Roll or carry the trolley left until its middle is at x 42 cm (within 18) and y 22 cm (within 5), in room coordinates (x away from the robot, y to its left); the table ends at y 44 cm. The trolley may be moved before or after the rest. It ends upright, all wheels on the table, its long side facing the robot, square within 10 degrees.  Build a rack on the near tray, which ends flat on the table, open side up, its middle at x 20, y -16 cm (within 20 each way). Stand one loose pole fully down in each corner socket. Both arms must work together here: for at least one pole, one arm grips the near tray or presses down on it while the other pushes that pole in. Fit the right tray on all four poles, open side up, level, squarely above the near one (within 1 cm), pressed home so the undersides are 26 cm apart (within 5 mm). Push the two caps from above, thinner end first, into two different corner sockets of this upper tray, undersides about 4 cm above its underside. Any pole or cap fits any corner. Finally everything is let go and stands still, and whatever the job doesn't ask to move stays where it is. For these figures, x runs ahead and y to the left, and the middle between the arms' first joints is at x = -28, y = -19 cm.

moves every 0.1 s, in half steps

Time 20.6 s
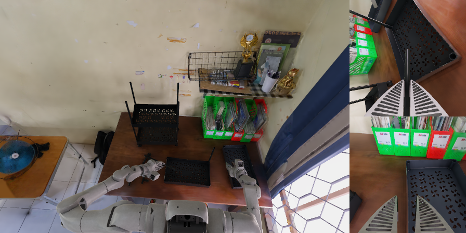C551 R609819399498571571600499503039e583751261 L485810392557569544453571448010e384703303

L625468452538564521490
L626460466542564519490
L626462466544562519490
L628460466546560518490e532558526
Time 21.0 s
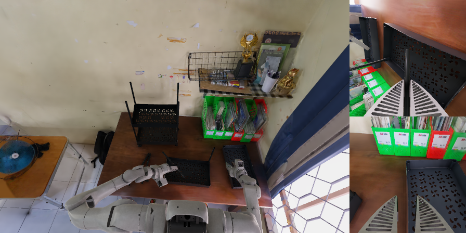C551 R609819399498571571600499503039e583751261 L509805383564568537428570496010e388711308

L629462462545558516490e538562525
L633466455545556514490
L631466455549554516490
L629462460553550516490
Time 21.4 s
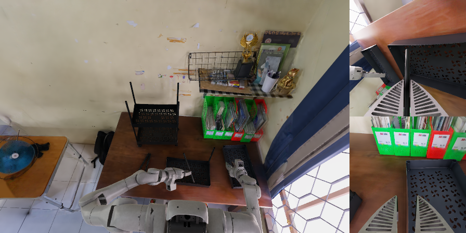C551 R609819399498571571600499503039e583751261 L533800374568565534428552546010e397722314

L629462458557546515490
L629462456560544517490
L621466454556540518490
L611470461553534516490
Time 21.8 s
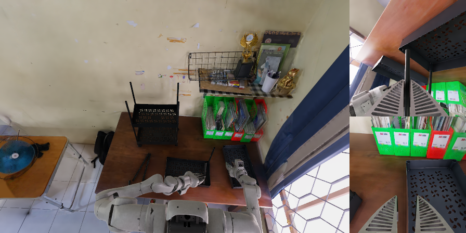C551 R609819399498571571600499503039e583751261 L556796364570560538442516580010e411733321

L582488473539524511490
L559504481527516506490
L530520494514508503490
L514526497
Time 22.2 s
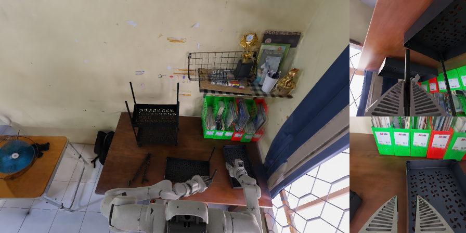C551 R609819399498571571600499503039e583751261 L566798360571557541450500587010e420737324

L504516502
L502504498
L504498496
L504498496
L504498496
L504498496
L502498496
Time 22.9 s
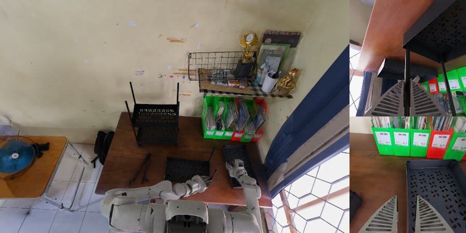C551 R609819399498571571600499503039e583751261 L566800361571557541450500587010e420737324

hold
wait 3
L500502498
L502504498
L502510496
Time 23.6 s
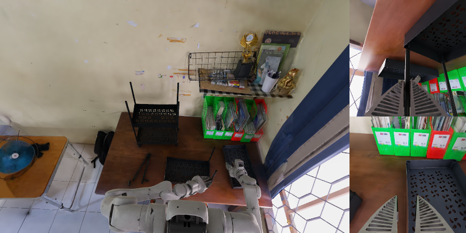C551 R609819399498571571600499503039e583751261 L566800360571557541450500587010e420737323

L502516494
L502520496
L502520500
L500516502
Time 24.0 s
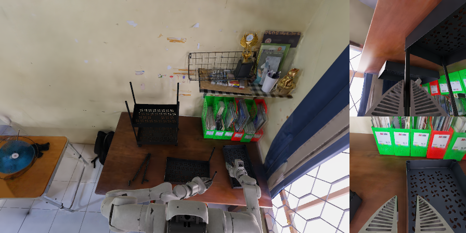C551 R609819399498571571600499503039e583751261 L567803359572557541450500587010e421738323

L500512500
L500508500
L500504500
hold
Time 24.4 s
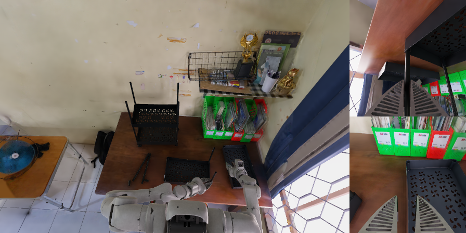C551 R609819399498571571600499503039e583751261 L567804359572557541450500587010e421738322

hold
L500504500500500502507
L500506500
L500516500
L498522502
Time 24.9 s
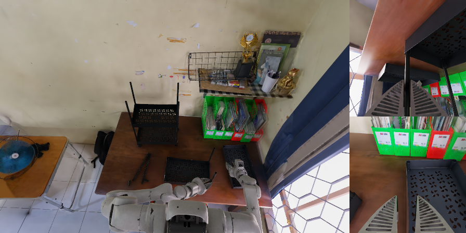C551 R609819399498571571600499503039e583751261 L567806359571557541450500587010e421738322

L500520502
L500516502
L500508500500500500523
L500504500500500500523
